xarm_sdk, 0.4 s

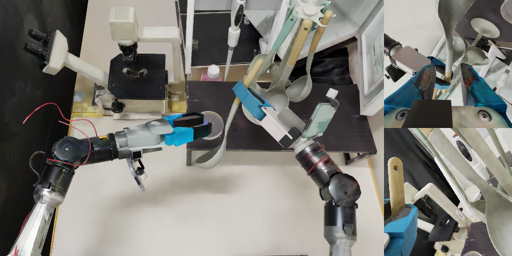R 397 -151 420, 88 48 -7, 32 -68 -65, 20. L 325 -58 382, 26 -94 -22, 76 34 -55, 40. Camera -2 3 1046, 43 -5 -90, -4 -100 3
right.set_servo_cartesian([396.6, -151.2, 420.1, -95.9, -48.9, -57.0])
right.set_gripper_position(119)
left.set_servo_cartesian([324.9, -58.1, 381.9, -112.2, 53.9, 177.4])
left.set_gripper_position(237)

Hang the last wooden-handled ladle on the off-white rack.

right.set_servo_cartesian([381.6, -198.9, 457.1, -98.6, -65.1, -60.9])
right.set_gripper_position(0)
left.set_servo_cartesian([320.5, -58.9, 370.9, -114.1, 52.8, 175.1])
